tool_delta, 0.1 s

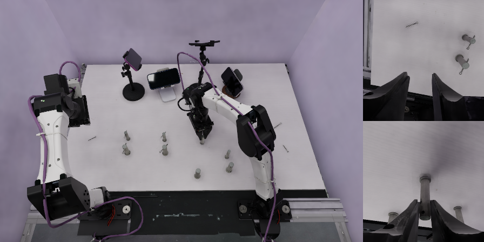R 88 903 478, 1 100 -2, 94 -1 33, 13. L -360 738 447, -11 87 49, 98 0 21, 30. Camera 960, 0 85 52, 100 0 0

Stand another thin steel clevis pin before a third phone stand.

R510501503501501509487 L500500500500500500501
